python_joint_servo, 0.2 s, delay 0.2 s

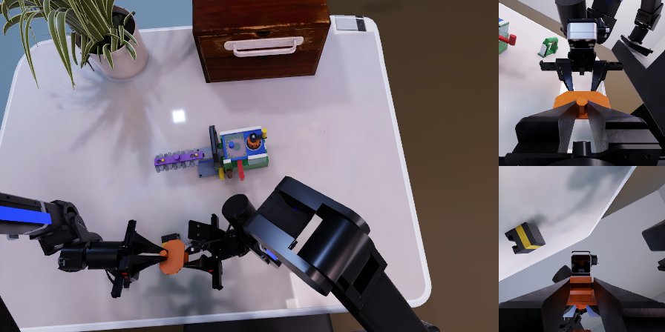R joints 40 141 50 59 -51 -5, 214 116 108, -14 94 -30, -89 1 46, 27. L joints 10 143 63 -65 68 -54, 232 163 138, -16 -95 -26, -89 2 46, 14. Camera 206 -40 759, 30 -3 -95, -16 -99 -2
right.servo_j([0.695, 2.460, 0.869, 1.037, -0.895, -0.079])
right.gripper.move(0.027)
left.servo_j([0.176, 2.500, 1.104, -1.135, 1.182, -0.940])
left.gripper.move(0.014)

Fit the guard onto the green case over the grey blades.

right.servo_j([0.606, 2.374, 0.804, 0.955, -0.942, -0.144])
right.gripper.move(0.040)
left.servo_j([0.162, 2.493, 1.134, -1.130, 1.153, -0.873])
left.gripper.move(0.000)
